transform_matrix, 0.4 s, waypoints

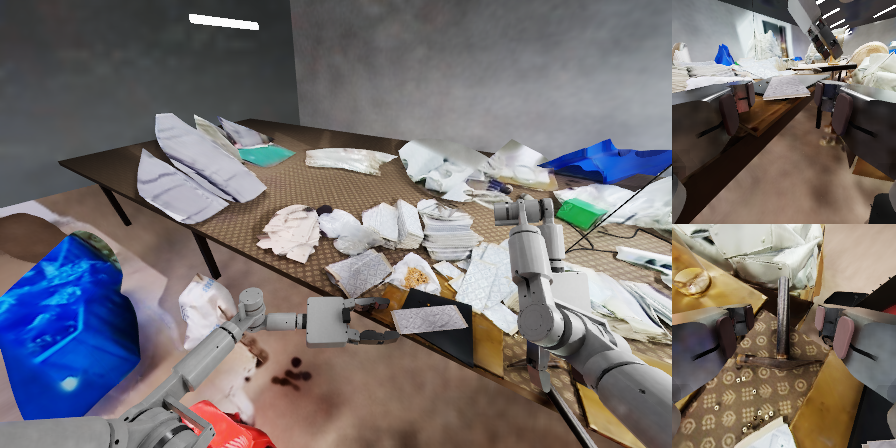R 294 -584 70, -64 -1 -77, -2 100 1, 101. L 501 -190 30, 7 -99 -8, -99 -6 -12, 102. Base. Camera 57 1 739, 82 -1 -58, -1 -100 0
right matrix: -0.770 -0.020 -0.637 0.294 -0.020 1.000 -0.007 -0.584 0.637 0.008 -0.771 0.070; gripper: 0.101
left matrix: -0.109 -0.991 0.073 0.501 -0.091 -0.063 -0.994 -0.190 0.990 -0.115 -0.083 0.030; gripper: 0.102
base: 0.000 0.000 0.000

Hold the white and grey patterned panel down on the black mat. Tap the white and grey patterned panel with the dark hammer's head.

right matrix: -0.770 -0.020 -0.637 0.294 -0.020 1.000 -0.007 -0.584 0.637 0.008 -0.771 0.068
left matrix: -0.115 -0.991 0.071 0.500 -0.096 -0.060 -0.994 -0.189 0.989 -0.121 -0.088 0.025
